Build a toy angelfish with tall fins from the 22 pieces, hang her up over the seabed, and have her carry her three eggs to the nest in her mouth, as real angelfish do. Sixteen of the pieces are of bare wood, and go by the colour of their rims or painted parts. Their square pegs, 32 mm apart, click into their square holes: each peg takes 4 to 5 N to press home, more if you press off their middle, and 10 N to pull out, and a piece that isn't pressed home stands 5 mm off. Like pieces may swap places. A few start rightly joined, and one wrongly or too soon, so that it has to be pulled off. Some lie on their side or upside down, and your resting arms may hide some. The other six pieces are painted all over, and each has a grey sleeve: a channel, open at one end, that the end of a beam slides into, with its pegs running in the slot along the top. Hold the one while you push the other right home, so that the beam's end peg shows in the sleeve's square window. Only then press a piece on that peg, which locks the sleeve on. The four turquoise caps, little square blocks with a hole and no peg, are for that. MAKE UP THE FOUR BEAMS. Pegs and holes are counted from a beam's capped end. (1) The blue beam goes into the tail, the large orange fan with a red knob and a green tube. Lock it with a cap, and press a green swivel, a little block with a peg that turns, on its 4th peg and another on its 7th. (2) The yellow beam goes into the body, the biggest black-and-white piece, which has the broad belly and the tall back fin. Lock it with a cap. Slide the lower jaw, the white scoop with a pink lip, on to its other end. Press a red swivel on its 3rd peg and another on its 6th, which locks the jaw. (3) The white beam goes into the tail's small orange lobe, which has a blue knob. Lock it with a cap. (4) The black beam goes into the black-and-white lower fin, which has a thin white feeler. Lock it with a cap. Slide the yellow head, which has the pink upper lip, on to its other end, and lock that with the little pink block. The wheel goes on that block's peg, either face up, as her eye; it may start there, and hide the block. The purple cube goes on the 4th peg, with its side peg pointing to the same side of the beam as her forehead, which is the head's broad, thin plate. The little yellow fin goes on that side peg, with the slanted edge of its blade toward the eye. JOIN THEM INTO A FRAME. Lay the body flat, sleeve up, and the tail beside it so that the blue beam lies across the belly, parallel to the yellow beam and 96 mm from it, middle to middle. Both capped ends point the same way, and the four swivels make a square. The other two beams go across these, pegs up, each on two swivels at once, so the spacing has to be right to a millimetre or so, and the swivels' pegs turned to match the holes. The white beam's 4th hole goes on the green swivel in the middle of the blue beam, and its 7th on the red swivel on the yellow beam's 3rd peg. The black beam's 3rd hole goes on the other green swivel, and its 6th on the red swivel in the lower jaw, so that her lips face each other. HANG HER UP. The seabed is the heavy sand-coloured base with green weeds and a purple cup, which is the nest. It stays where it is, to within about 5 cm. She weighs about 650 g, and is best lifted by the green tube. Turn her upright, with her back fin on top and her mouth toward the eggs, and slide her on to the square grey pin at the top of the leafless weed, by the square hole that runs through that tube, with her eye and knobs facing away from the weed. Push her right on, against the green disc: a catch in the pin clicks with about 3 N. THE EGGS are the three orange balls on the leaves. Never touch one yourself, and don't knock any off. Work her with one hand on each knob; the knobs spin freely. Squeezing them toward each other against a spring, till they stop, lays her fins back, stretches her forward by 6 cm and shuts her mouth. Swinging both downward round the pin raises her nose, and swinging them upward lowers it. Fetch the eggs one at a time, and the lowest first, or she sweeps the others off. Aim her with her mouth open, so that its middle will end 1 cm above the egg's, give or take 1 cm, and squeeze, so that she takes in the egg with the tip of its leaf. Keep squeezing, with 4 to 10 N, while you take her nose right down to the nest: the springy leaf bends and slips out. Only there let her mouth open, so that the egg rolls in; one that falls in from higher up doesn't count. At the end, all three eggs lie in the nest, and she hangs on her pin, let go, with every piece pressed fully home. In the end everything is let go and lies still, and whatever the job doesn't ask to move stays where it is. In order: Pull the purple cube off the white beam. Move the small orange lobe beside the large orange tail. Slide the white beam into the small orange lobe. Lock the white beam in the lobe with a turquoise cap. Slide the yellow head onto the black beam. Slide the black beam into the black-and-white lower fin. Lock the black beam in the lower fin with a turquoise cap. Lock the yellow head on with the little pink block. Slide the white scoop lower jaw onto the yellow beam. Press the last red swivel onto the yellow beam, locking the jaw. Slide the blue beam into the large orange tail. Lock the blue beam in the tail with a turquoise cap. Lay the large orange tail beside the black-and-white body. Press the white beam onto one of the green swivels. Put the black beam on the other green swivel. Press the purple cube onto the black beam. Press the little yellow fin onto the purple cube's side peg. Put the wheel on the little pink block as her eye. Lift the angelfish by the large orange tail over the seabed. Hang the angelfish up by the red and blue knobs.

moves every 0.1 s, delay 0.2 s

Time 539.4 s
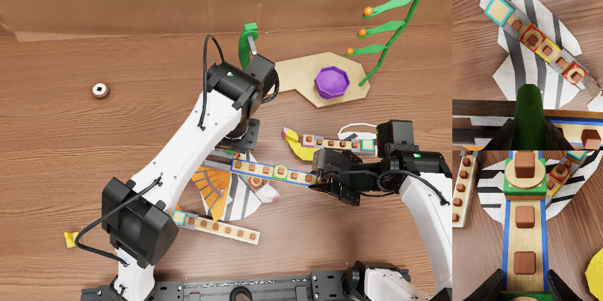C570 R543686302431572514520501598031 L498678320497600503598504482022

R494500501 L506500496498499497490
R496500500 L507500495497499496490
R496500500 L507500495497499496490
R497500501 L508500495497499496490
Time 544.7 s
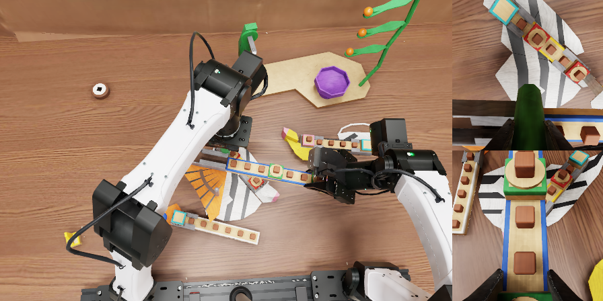C570 R541687303430570512520502598031 L495677321500600502598500483022

L497503500
L497503500
L497503500
L497503500
L497503500
L494503501
L492503501
L490503502
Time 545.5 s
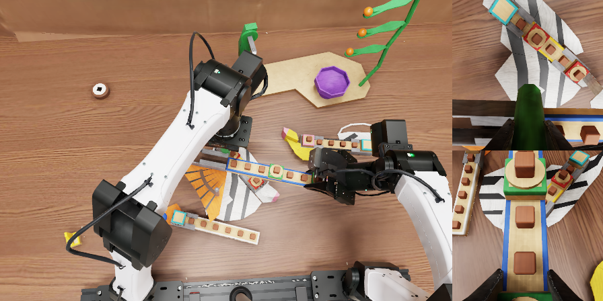C570 R541687302429570512520503598031 L495677321500600502598500482022

L488503502
L490502502
L489501504501499503490
L488502505502499504490
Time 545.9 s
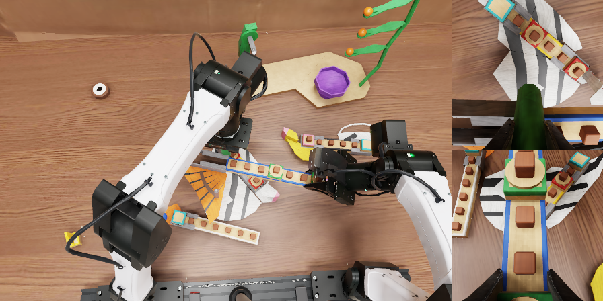C570 R540687302428569512520503598031 L496677320502600500598498481022

L487502505502499504490
L487502505502499505490
L487502506502499505490
L487502506502499505490
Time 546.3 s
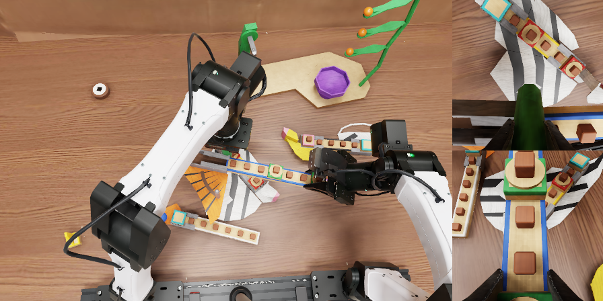C570 R540686302428569512520503598031 L496677319503600500598497481022

L487502506502499505490
L487502506502499505490
L487502506502499505490
L487502506502499505490
L488502505502499505490
L491502504502500505490
L493501503502500504490
L494501503501500503490
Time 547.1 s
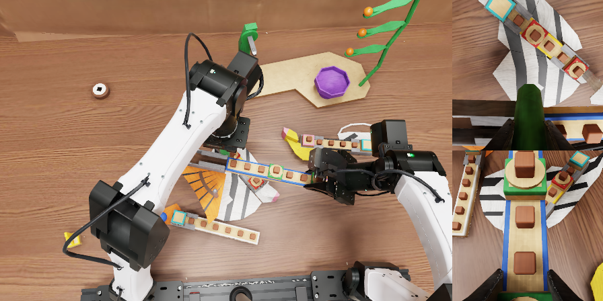C570 R541687302429569512520503598031 L494677320502600500598498481022

L495500502501500503490
L495500503501500503490
L495500503502500503490
L496500503502500503490
L495500502501500503490
L495500502501500503490
L495500503501500503490
L496500503502500503490
L496500503502499502490
L495500502501499503490
L495500502501499503490
L496500503501499503490
L496500503502499503490
L496500503502499502490
L495500503501499503490
L496500503501500503490
L496500503502499503490
L496500504502499502490
L496500503501499503490
L496500503501499503490
L496500503502499502490
L496500504502500502490
R499499500 L496500503501499503490
R498499499 L496499503501499503490
L496499503502499502490
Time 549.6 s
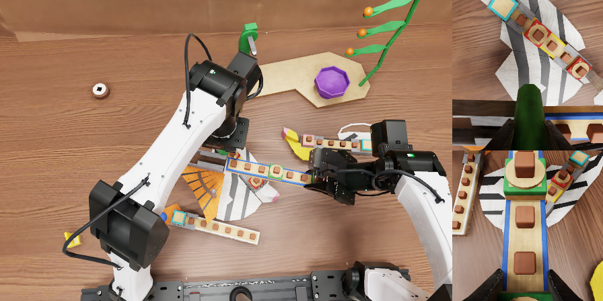C570 R541687302429570513520503598031 L494678320502600500598498481022

L497499504502499502490
L496499503502499503490
L496499503502499503490
L496499503502499503490
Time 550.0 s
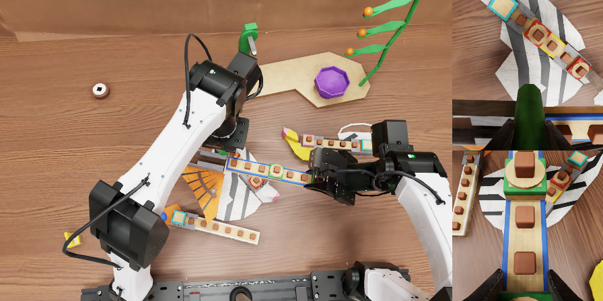C570 R541686302429569513521503598031 L494678320502600500598498481022

L496500503
L496499503
L497499502
L497499502
L498499502
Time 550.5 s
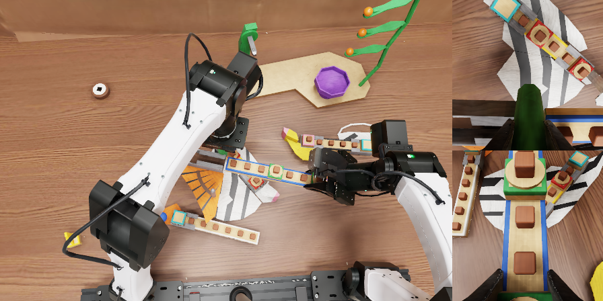C570 R541686302429569513520503598031 L493678320501600501598499481022

L498499502
L498499502
L498499502
L498499502
L499499502
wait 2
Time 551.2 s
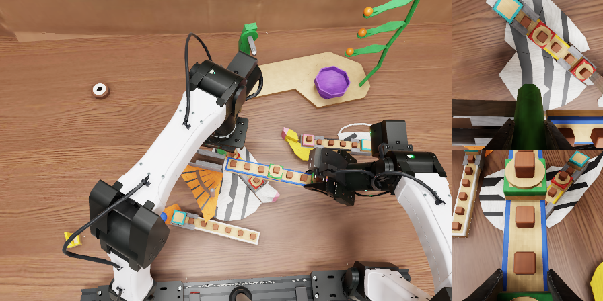C570 R540686302429569513520503598031 L493678321499600501598501481022

hold
hold
R498502501
R495503502
R495503500
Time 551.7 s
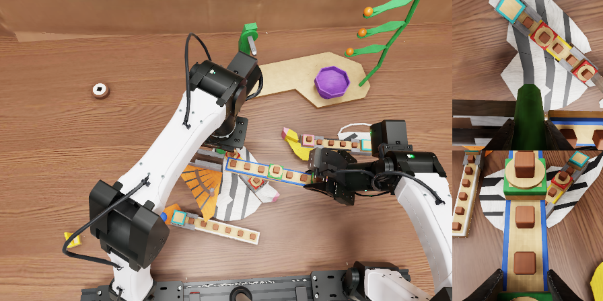C570 R540686302429569513520502598031 L493678321499600502598501482022

R498504498
R500504498
R501504498
R501504498
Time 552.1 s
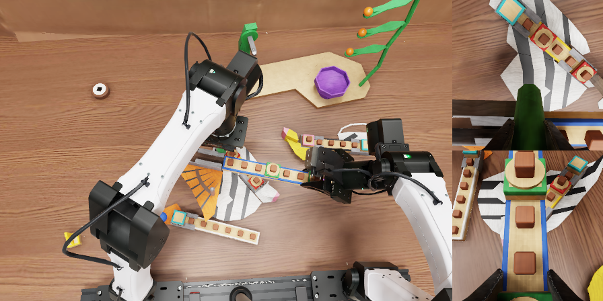C570 R539686303429569513520501598031 L493677321499600502598501482022

R501504498
R501504498
R501504498
R501503498
R501502499
hold
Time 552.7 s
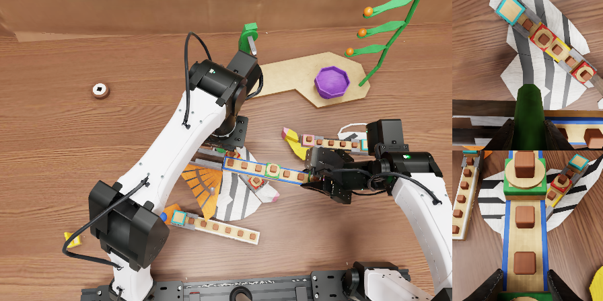C570 R539687303429569513520502598031 L493677321499600502598501482022

hold
R501501500500501500490
R502500501
R502500501
R502499501
R502499501
R502499501
R502499501
R502499501
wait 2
R500498501502500500490
R500497502503500500490
R500497502
R500498502
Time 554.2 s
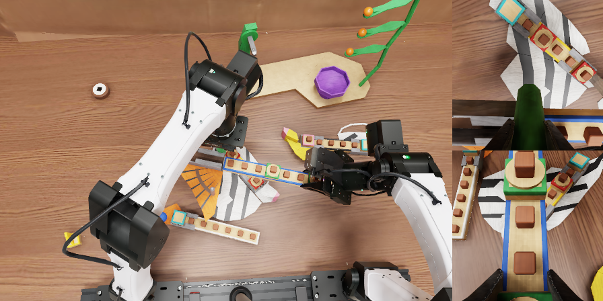C570 R539687303429569513520502598031 L493677321499600502598501482022

R500499502
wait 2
R500499502
R500498502502500500490 L500501499
R500498501
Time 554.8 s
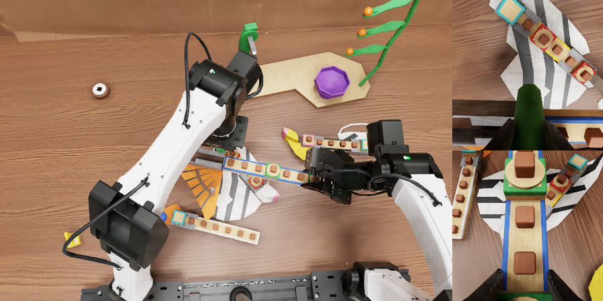C570 R539686303429569514520501598031 L493677321499600502598501482022

R500498501
R500499501 L501501498
L503501496499501500490
L504501496
L505501496499502499490
L507501495
L507501494
L507501494
L507501494498502498490
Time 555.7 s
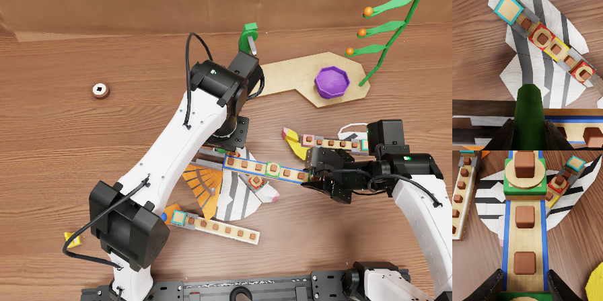C570 R539686303429569515520499598031 L494677321499600502598501481022

L507501494
L506501494
L506501494
L506501494
L506501494
L506501494
L506501494
L505501495
L505501495
L505501495
L505501495
L504501495
L505501495
L504501495
L504501495
L504501495
L504501495
L504501495
R498500498499501501490 L504501495
R497501495498502502490 L504501496
R496501495498502502490 L504501496
R496500496 L502501497
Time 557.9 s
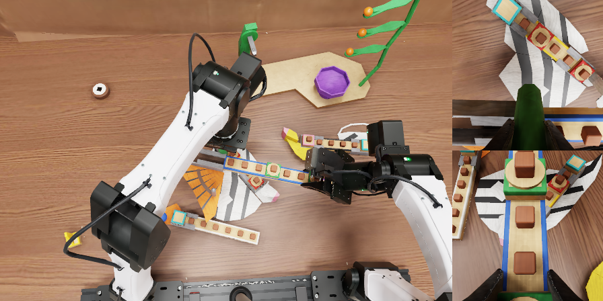C570 R539687303429569515520500598031 L495677320499600502598501480022

R496501499 L498501499
R496502502 L497501500
R496500504 L497501500
R497499505 L497501500
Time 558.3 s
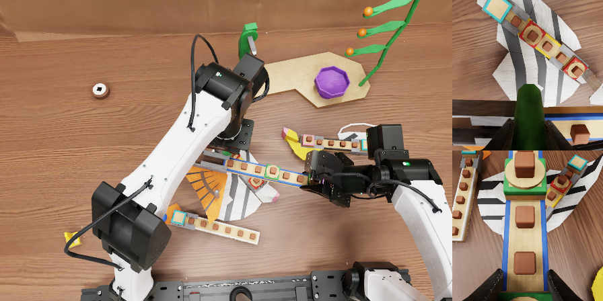C570 R538687302428568516521500598031 L496677319501600502598499479022

R496497504 L497501500
R496496503 L497501500
R495497502 L497501500
R495498502 L496501500
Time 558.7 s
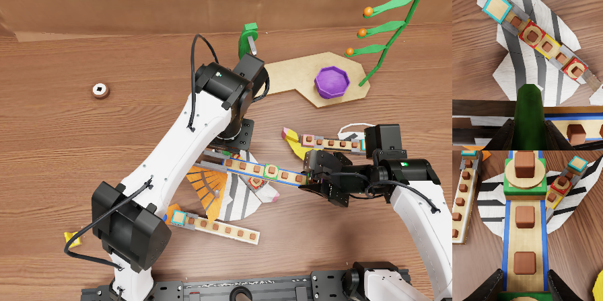C570 R538687302428568515522501598031 L496677319502600502598499479022

R495498503 L497501500
R496499503 L497501500
R497499502 L497501500
R498499502 L497501500
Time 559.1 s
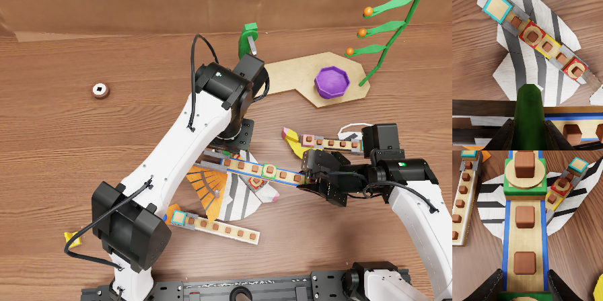C570 R537687302428568515522501598031 L496677320501600502598499479022

R498499502 L497501500
R498499502 L497501500
R498499502 L497501500
R498499502 L497501500
R498499502 L497501500
R499499502 L497501500
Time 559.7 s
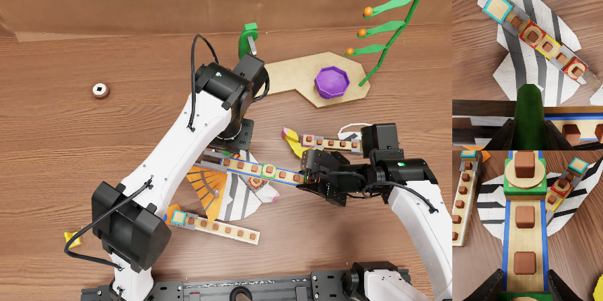C570 R536687302428568515522501598031 L496677320501600502598499479022

R500499502 L498501500
R500499502
R500498502
R500499502
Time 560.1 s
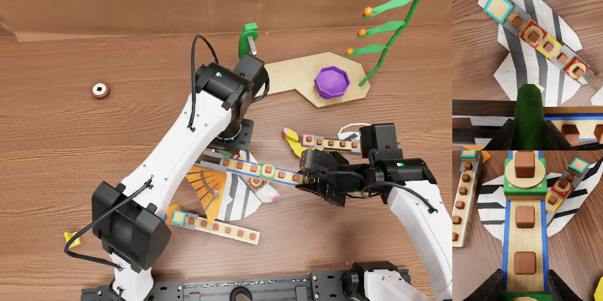C570 R536687302429568515522502598031 L496677320501600502598500479022

R500499502
R496495500 L503500499500499498490
R492491499 L508500499499500496490
R487491501500501499490 L507499498499500497490
R483491504 L506498499
R482493506 L505498500
R484493505 L505498500
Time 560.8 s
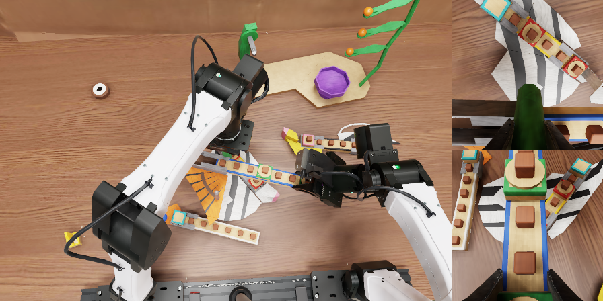C570 R533687302430570515523502597031 L496678319501600500598499479022

R487494505 L505498500
R491494504 L505497501
R492494505 L505497501
R491495505 L505497501
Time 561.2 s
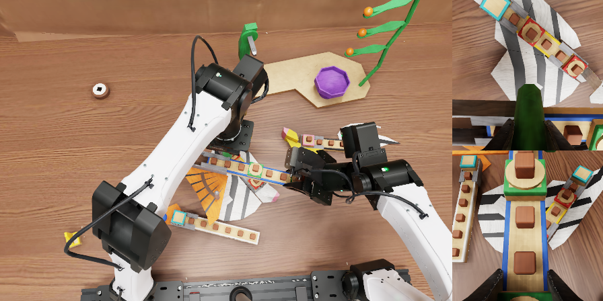C570 R529686303430570515524503597031 L496678319502600500598499479022

R490495506 L505497501
R489495506 L505497501
R491495506 L505497501
R494495505 L505498501
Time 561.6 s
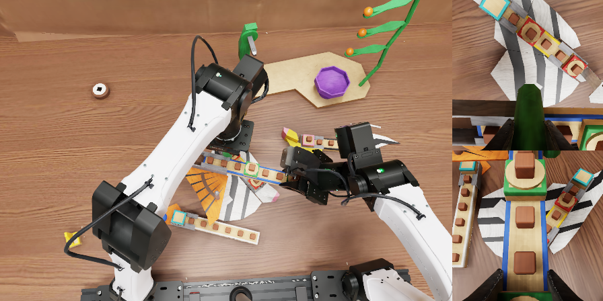C570 R526686303430570515524503597031 L496678319502600500598498479022

R496495505 L504498501
R496495505 L504497501
R496495505 L504497501
R496495505 L504498501
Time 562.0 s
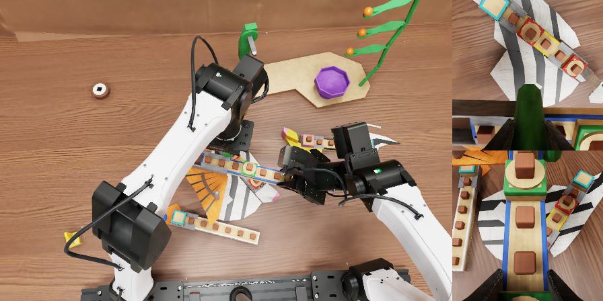C570 R526686303430570515524503597031 L496678319502600500598498479022

R497495505502498500490 L505498501
R497495505502498500490 L504497501
R497495505 L505497501
R497495505 L505497501
R497495504 L505498501
R498495504 L505498501
R498495504 L504497501
R498495504 L504498501
R498495504 L505497501
R498495504 L504497501
R498495504 L504497501
R499495503 L504498501
R499496503 L504498501
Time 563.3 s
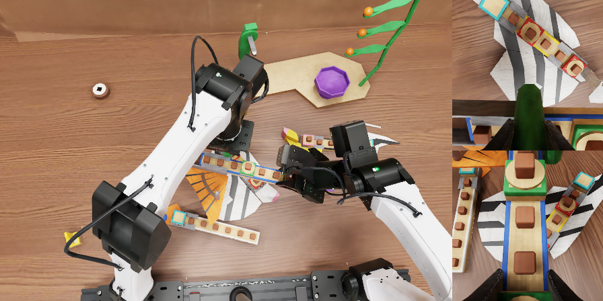C570 R525686304430570515523503597031 L496678319502600500598498479022

R500496502 L504498501
R500496502 L504498501
R500496502 L504498501
R500496502 L504498501
R500496502 L503498501
R500497501 L503499501
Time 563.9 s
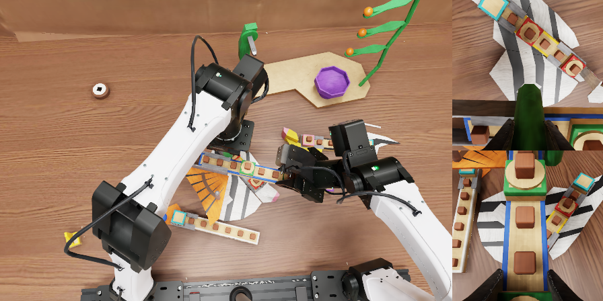C570 R525686304430570515523502597031 L497678319502600500598498479022

R500498501 L503499500
R500498500 L503500500
L503500500
L502500499
L502500499
L502500499
L502500499
L502500499
L502500499
L502500500
R493499501 L502500500
R487499503
R483499505
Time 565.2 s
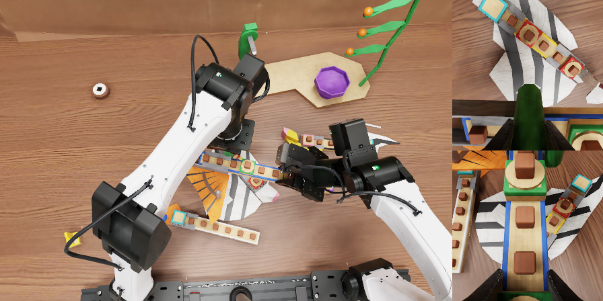C570 R525685304430570515523501597031 L497677319503600501598498479022

R481499505
R485500503
R488500503 L503501499500500499490
R489500503500500501490 L503501500500500498490
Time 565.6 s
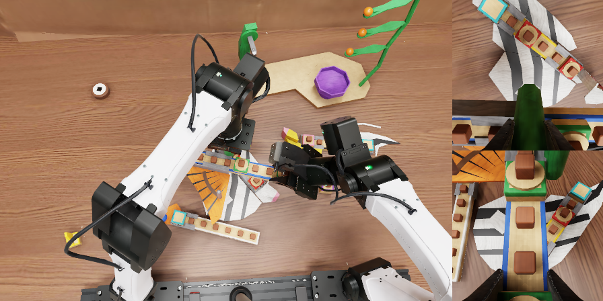C570 R521685306430570516522500598031 L497677319503600501598497480022

R489500503 L502501500
R488500503 L503501499
R489500502 L504501498
R490500502 L505501498
